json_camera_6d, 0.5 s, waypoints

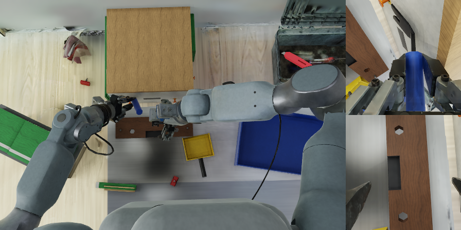R -54 30 1255, -42 18 89, -3 -98 19, 99. L -137 -49 1202, 51 -27 82, 14 -91 -38, 20. Camera 1330, 0 -18 -98
{"right": {"position": [-0.054, 0.030, 1.255], "rotation": [-0.908, -0.047, -0.417, -0.035, -0.982, 0.185], "gripper": 0.099}, "left": {"position": [-0.137, -0.049, 1.202], "rotation": [-0.850, -0.308, 0.427, 0.138, -0.913, -0.384], "gripper": 0.020}}

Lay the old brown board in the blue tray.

{"right": {"position": [-0.073, 0.044, 1.330], "rotation": [-0.908, -0.044, -0.417, -0.036, -0.983, 0.180], "gripper": 0.100}, "left": {"position": [-0.137, -0.049, 1.202], "rotation": [-0.850, -0.307, 0.427, 0.138, -0.914, -0.382], "gripper": 0.000}}
